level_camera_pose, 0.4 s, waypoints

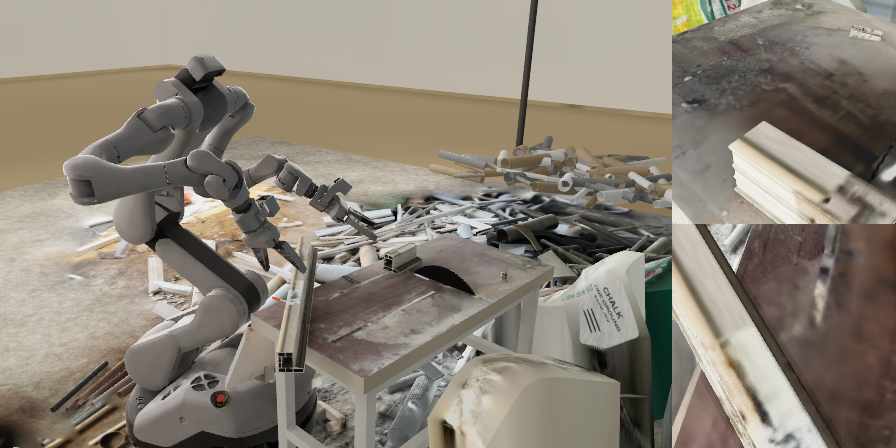R -144 695 1539, 40 87 30, 83 -20 -53, 119. L 126 715 1895, 83 56 0, 0 1 -100, 119. Camera 833, 0 34 94, 100 0 0
R464674635540587530583480447119 L531679724583556500500501400119

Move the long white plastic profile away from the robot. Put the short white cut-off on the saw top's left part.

R468678636510596524599493486120 L540683717576562518523500403119
